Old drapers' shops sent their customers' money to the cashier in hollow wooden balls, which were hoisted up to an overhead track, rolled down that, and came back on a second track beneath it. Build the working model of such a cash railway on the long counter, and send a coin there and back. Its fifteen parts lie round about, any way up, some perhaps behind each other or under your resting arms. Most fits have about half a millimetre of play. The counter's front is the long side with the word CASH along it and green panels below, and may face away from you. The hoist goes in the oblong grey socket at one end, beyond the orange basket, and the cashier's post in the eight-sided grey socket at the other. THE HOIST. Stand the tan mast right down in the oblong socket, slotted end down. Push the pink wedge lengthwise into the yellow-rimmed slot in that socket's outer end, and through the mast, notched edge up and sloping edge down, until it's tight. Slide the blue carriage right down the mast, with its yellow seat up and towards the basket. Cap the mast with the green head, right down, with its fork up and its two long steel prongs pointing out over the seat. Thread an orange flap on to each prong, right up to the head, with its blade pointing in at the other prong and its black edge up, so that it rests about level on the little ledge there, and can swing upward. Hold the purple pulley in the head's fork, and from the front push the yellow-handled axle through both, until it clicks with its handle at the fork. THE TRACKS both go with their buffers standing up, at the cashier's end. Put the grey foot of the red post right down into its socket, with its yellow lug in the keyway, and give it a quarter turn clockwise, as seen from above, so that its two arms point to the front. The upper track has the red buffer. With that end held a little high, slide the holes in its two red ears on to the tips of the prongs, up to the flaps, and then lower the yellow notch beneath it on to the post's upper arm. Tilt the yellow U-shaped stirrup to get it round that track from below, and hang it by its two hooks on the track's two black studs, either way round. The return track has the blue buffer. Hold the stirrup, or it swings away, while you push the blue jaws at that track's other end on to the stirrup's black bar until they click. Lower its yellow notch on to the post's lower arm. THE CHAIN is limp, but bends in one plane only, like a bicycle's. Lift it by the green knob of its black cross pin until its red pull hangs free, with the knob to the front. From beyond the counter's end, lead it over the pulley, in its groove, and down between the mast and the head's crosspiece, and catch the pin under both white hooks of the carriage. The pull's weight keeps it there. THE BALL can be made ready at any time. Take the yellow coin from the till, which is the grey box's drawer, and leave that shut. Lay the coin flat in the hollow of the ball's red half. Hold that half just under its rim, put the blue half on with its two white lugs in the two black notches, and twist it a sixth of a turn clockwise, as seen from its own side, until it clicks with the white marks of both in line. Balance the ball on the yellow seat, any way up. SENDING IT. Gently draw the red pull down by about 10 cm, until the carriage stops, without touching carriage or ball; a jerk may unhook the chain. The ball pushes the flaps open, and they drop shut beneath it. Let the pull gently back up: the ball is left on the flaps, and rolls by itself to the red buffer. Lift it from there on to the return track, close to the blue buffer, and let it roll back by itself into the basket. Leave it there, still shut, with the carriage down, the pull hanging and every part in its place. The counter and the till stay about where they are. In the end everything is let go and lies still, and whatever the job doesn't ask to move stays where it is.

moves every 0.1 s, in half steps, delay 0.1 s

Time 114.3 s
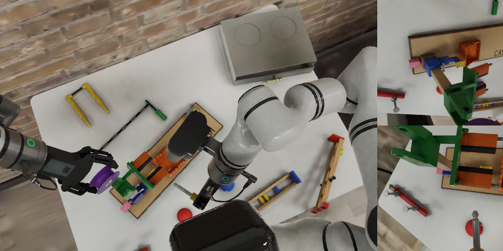C574 R504697260474591468549541577015e570641306 L462673270555583490563467570058e414630234

R402444442481520504490 L519516493e490490486
R425458455486512503490 L507510497e482478479
R447470469491506504490 L501496503
R466484490494504501490 L502494501
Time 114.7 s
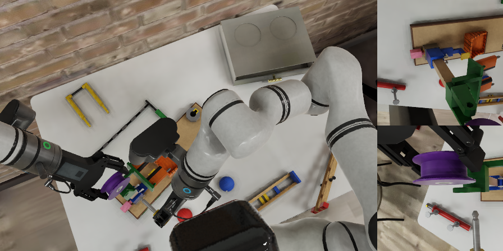C574 R486687250467586461558551564015e555639305 L465676269556582487563469571058e414629233

R472492506 L503496499
R486496508 L503496499e493482493
R496496500 L503496499e493482493
R499496497 L501492503
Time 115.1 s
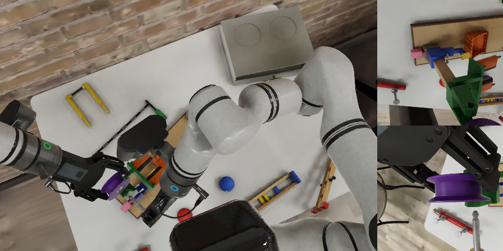C574 R483686251467586461558551563015e552638305 L465676268556582486563469571058e413628233

L502494501
L503494499
L504494500
L504496500
L504496500
L503496499
L503496499
L503496499
L503496499
L503496499
L502496501
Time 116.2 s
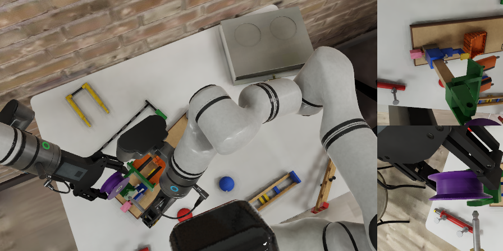C574 R483686251467586461558552563015e552638305 L465675268556582487563469571058e413627232

hold
hold
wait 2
L503508499502502501490
L504516498502502504490
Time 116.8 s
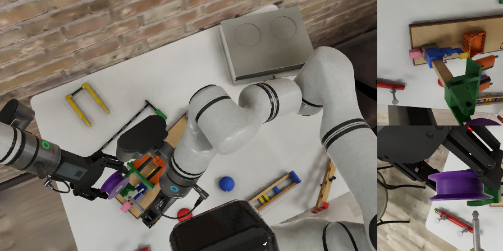C574 R483686251467586461558552563015e552638305 L466675269556582487563468571058e413627232

L502526497
L498534499
L497534501e494504487
L499528502e495500490
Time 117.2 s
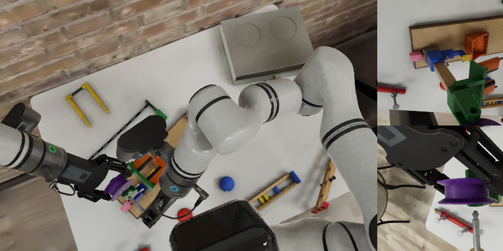C574 R483686251467586461558552563015e552638305 L466680268555582487564468570058e412629231

L499516502
L500510500
L498514499
L498516499
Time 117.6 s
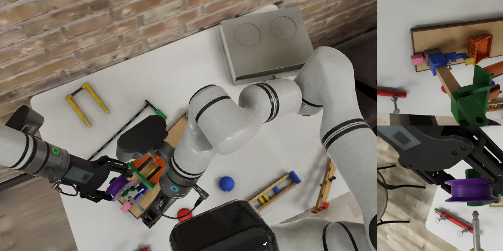C574 R483686251467586461558552563015e552638305 L466683268555582487564468570058e412630230

L497520501
L499520502
L497516501
L497508501
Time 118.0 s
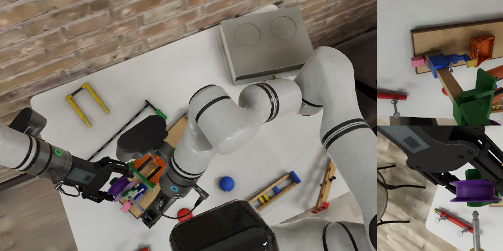C574 R483686251467586461558552563015e552638305 L466686268555582487564468570058e412631230

L497504501
L497504501
L497504501
L497504501
L497504501
hold
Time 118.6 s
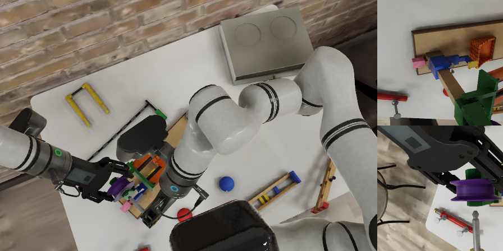C574 R483686251467586461558552563015e552638305 L466686268555582487564468570058e412631230

hold
hold
hold
L500500500
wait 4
R499502502502500501490
R499504502502500504490
R497504505
R496504507
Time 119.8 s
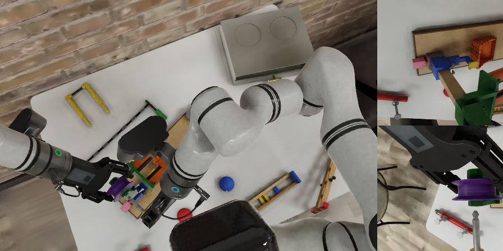C574 R483686251465585461557552564015e553639305 L466686268555583487564468570058e412631230

R492502509
R490500508
R491500506
R491500506
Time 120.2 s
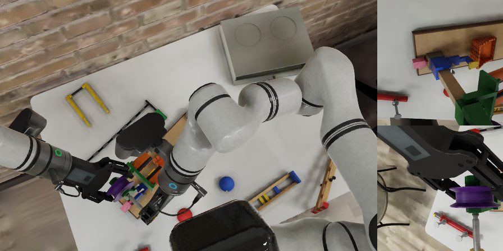C574 R481686253465586461557552564015e553639305 L466686268555583487564468570058e412631230

R491500506
R491500506
R489500510
R489500510
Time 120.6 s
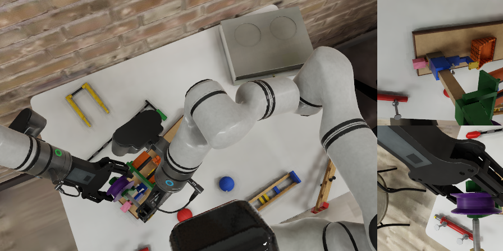C574 R480686254465585461557552564015e552638305 L466687268555583487564468570058e412631230

R489500510
R487500509
R490500508
R490500508
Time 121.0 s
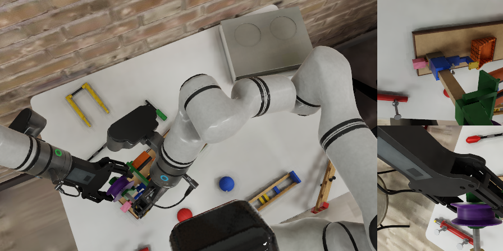C574 R478686256465585461557552564015e551638304 L466687268555583487564468570058e412631230

R489500510
R490500508
R490500508
R487500509
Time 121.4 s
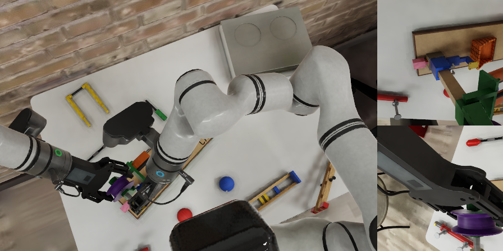C574 R476686257465585461557552564015e550637304 L466687268555583487564468570058e412631230

R489500510
R490500508
R491500506
R494502506
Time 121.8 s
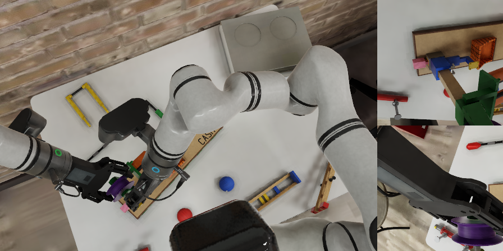C574 R474686259465585461557552564015e549636304 L466687268555583487564469570058e412631230

R496502502
hold
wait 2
R496500502
R495500504
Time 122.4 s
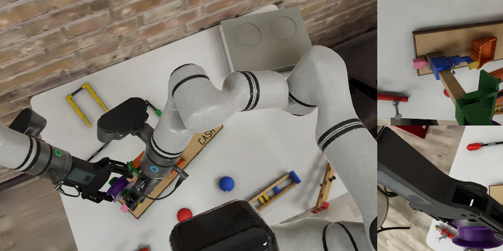C574 R474686259465585461557552564015e549636304 L466687268555583487564469570058e412631230

R497500505
R497500505
R495500504
hold
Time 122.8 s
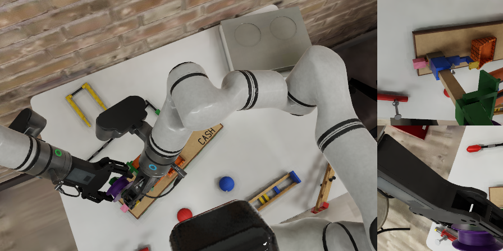C574 R473686260465585461557552563015e548636304 L466687268555583487564469570058e412631230

R498500503
R498500503
R497500505
R500500500
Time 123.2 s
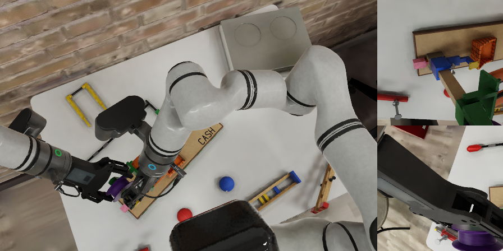C574 R473686260466585461557552564015e548636304 L466687268555583487564469570058e412631230

hold
hold
hold
hold
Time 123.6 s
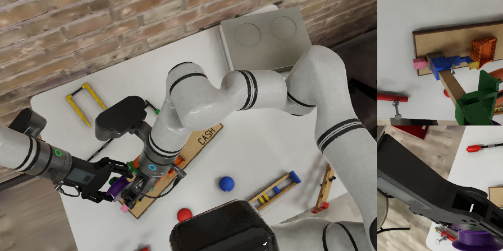C574 R473686260465585461557552564015e548636304 L466687268555583487564469570058e412631230

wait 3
R500500500500500500514 L500500500502500501514
R500500500500500500510 L500500500502500501505
R499500502500500500508
hold
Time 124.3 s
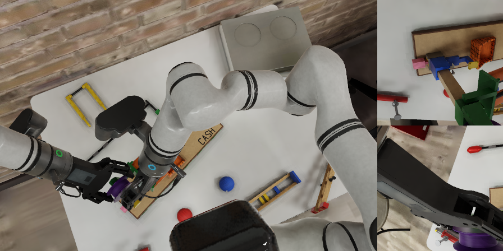C574 R473686260465585461557552564024e548636304 L466687268554583487564468570061e412631230

hold
hold
R507488504 L487496509
R512476510 L477492518
R516460520 L465488525
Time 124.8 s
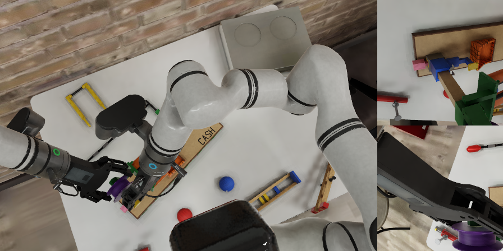C574 R474685261465585461557552563024e549635304 L465686269555583488564468570061e412631230

R521454523 L456488529499498502500
R530462535504500500500 L451498514500490504500
R538472545507502500500 L450504497500486507500
R547494556512506500500 L429514469501472510470
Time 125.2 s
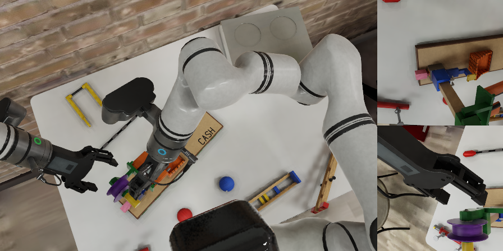C574 R478677266465586462557551564024e553631307 L457684273555583490562468572061e412628230

R555510563516508501500 L413518454501460513470
R561534572519510500500 L413524431496454510480
R562546575522510499500 L431524423494456506500
R547540556515508498500 L447532412489458502500
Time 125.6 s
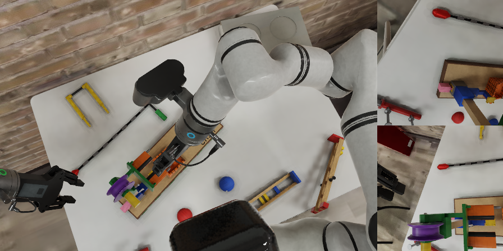C574 R489680279463589475560544567024e564631309 L442688263550587504542472586032e406628210

R531524536509506501500 L460534411487458499500
R514510516 L476540407484456495500
R506504506 L487544404484456492500e526494384
L500548403484454488500e536498388
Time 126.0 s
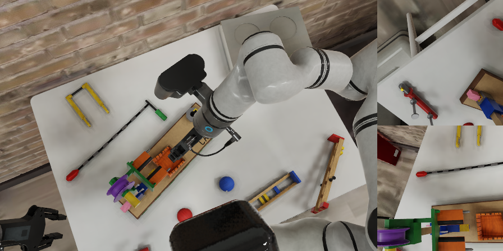C574 R495685285462591481562540568024e572634309 L435695245549586511513480597032e407628186

L506548404484452485500
L521550404482450479500
L529548409482448477500
L527534434486460481500
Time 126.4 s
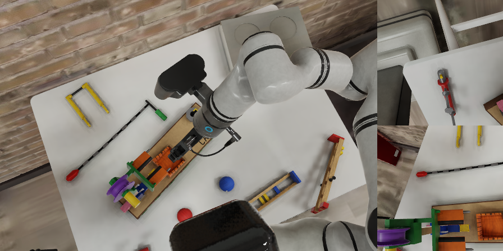C574 R495685285462591481562540568024e572634309 L437705226553582519478492597032e416629166

L520522458491472487500
L510510485497486493500
L505502496
L502500501
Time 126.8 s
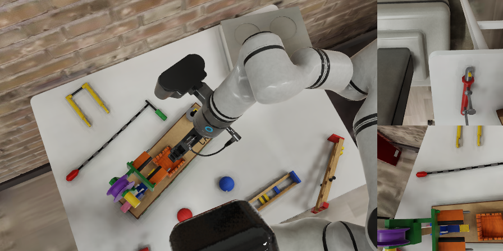C574 R495685285462591481562540568024e572634309 L440709218556580523461500592032e422630158

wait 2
L505514503499500502500
L511528505498500503500
L517554506496502510500
L521572511496500514500
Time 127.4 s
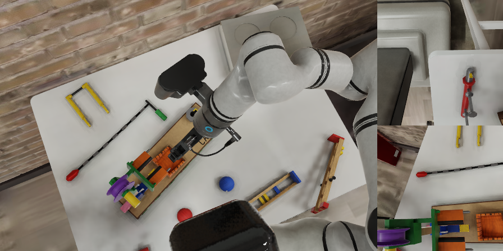C574 R495685285462591481562540568024e572634309 L442713219555581523461501592032e423632158

L525578513496500514500
L524580515496502514500
L523576517499502513500
L523572517499502513500
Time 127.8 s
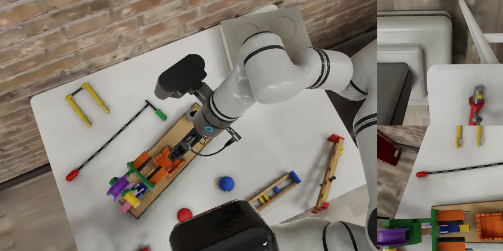C574 R495685285462591481562540568024e572634309 L447728221547586520461501592032e425639159

L520556513497502508500
L515538514
L510532511
L512532507
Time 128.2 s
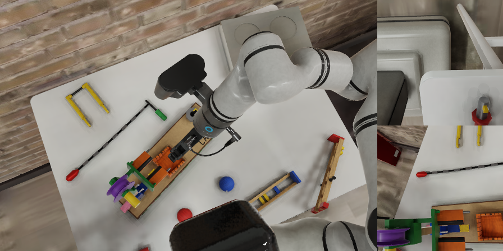C574 R495685285462591481562540568024e572634309 L451739224544588518461500592032e427646161

L510528506
L508526505
L505518503
L502510504
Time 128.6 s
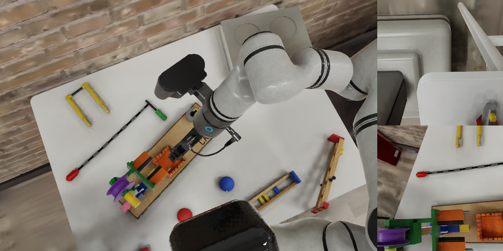C574 R495685285462591481562540568024e572634309 L454744225544588518461500592032e428650162

L499506502501500503469
L498504499501500503469e508508498
L499502497499500502481
L499504497500502500486
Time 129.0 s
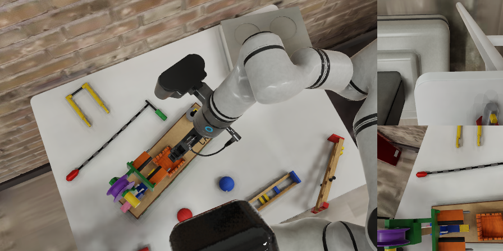C574 R495685285462591481562540568024e572634309 L454744225543588519461499592015e429651162

L497502498500502500486
L497502498499500502486
L497502498
L497502501
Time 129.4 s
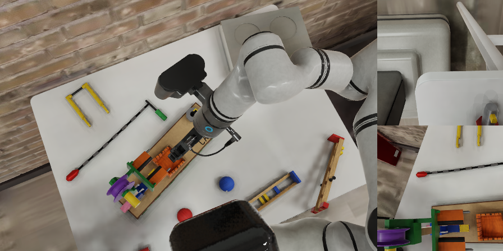C574 R495685285462591481562540568024e572634309 L454744225543588519461499592015e429651162

L498504499
L497504498
L497502498
L497502498
L497502498
L497502498
L497502498
R506494509497492505507 L498484499
R513490517493484512507 L500466500
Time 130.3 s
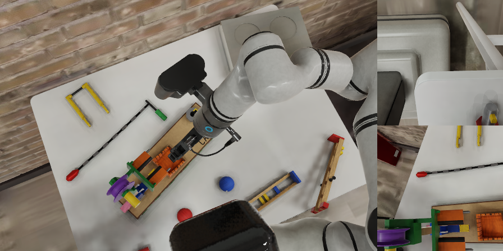C574 R495684285461590480560541569025e573634309 L454744225543588519461499592015e429651162

R521486527487480518505 L491456504500498500490
R526482530483474523500 L483452504498496499490
R528480534484472525500 L455446514493494503490
R530480531483472527500 L435440525491492504490
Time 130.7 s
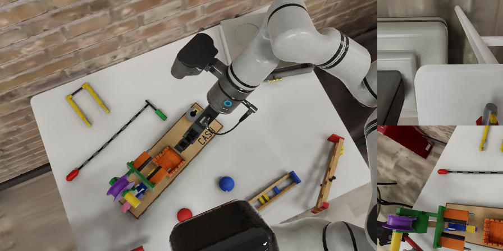C574 R499681291454582466539554575030e581637307 L450735226541589518459500591015e426646162

R527480529485474528500 L425424547492488505490
R526480526486476526500 L428412558492486502490
R521482523487478525500 L442406577497488498490
R519482522488480526500 L455404585498488496490
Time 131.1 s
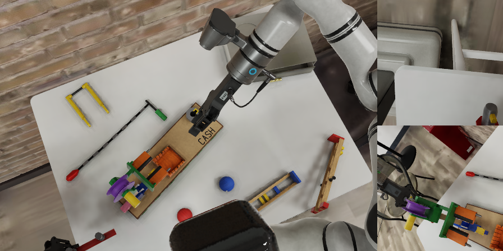C574 R504677298447567449512566574030e583639306 L435720236537591517450505586015e415638172

R515482517491484522500 L483406598499490490490
R513484513491486518500 L500410609501492487490e467486597
R506490506495492511500 L528418613503496481490e477496604
R501496498 L548426611504500479490
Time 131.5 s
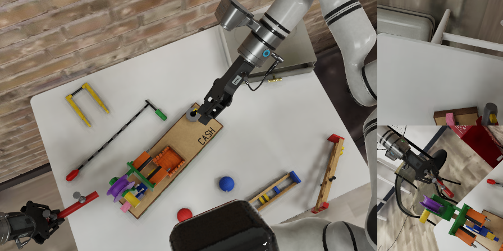C574 R508674302443556440494570571030e579637308 L431702256542589519443510581015e407633189

R499498497 L573436605502506475490
L589444602501508472490
L611454590499512471490
Re505488503 L621462579499516471490
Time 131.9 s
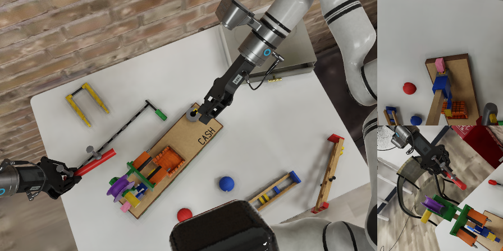C574 R508674302443555439493570571030e579637308 L444691276556581518447519582015e407634211

Re507486504 L632470560497520472490
L639476546493522474490
L642482526489526476490
L641484513488528478490
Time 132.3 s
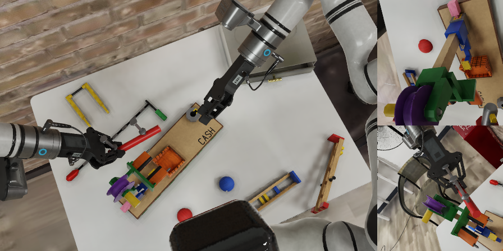C574 R508674302443555439493571570030e580635308 L469686288570571506461531587015e414636231

L605488503491522485490
L572492498495516490490
L534496495497508493490
L517494496
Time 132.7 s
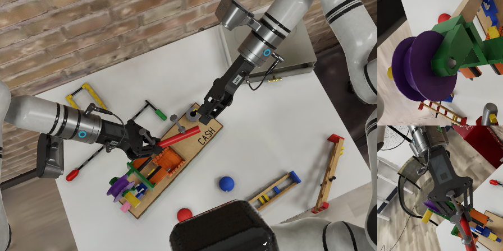C574 R508674302443555439493571570030e580635308 L486685289576565493476538589015e423638243

L506494499
L504494500
L506494499
L506496499
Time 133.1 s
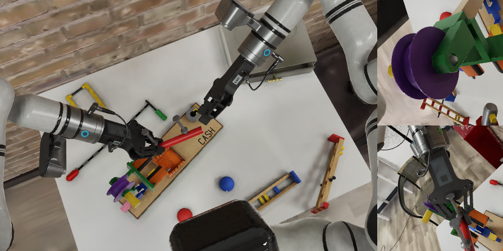C574 R508674302443555439493571570030e580635308 L487685289576564492476539589015e424638243

L506496499
L506494499
L506494499
L506496499
L504496500
L504494500
L506494499
L506494499
L506496499
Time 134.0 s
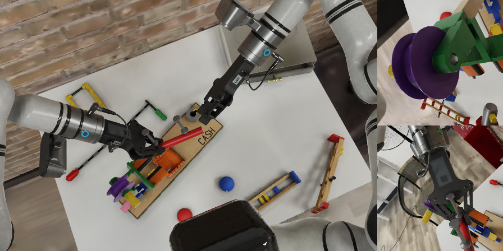C574 R508674302443555439493571570030e580635308 L487685289576564492476539589015e424638243

L504496500
L504494500
L504494500
L506496499
L506496499
L506494499
L504494500
L504496500
L506496499
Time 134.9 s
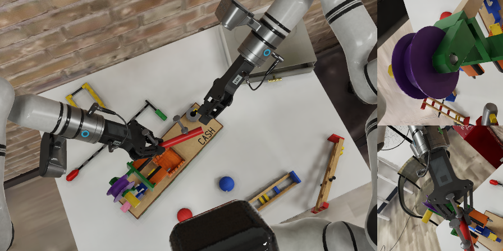C574 R508674302443555439493571570030e580635308 L487685289576564492476539589015e424638243

L506494499
L506494499
L504496500
L504496500
R492510490 L504496500
